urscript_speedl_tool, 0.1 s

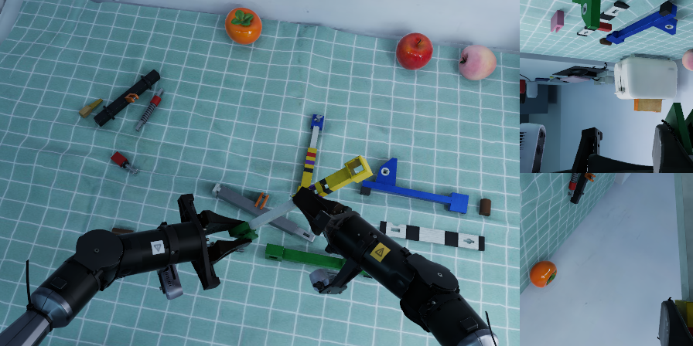R 67 756 302, -67 24 71, -48 -86 -16, 18. L -32 811 267, 84 46 29, -32 -1 95, 23. Camera 1022, 0 91 42, 100 0 0

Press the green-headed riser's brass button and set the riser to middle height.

speedl(in_tool([0.015, -0.005, 0.007, -0.05, 0.01, -0.06]), a=5) # right
rq_move(255) # right
speedl(in_tool([0.001, -0.005, 0.006, -0.09, 0.03, 0.04]), a=5) # left
rq_move(255) # left
